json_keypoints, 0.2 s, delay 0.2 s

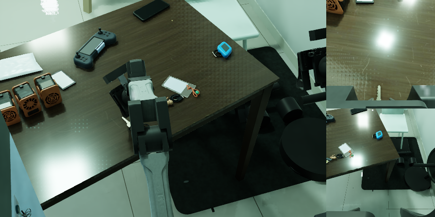R 336 -246 311, 74 1 -67, 1 -100 1, 73. L 589 230 46, 55 29 -79, 47 -88 1, 28. Camera -320 350 1094, 64 -17 -75, -26 -97 0
{"right": {"points": [247.1, -246.7, 391.4, 335.6, -199.3, 310.7, 337.0, -292.8, 311.4]}, "left": {"points": [522.9, 196.0, 140.3, 600.1, 209.2, 46.2, 577.3, 251.7, 45.8]}}

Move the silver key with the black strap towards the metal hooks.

{"right": {"points": [247.1, -246.7, 391.3, 335.6, -199.3, 310.6, 336.9, -292.8, 311.3]}, "left": {"points": [526.7, 201.8, 122.4, 600.6, 213.7, 25.4, 578.1, 256.9, 25.8]}}
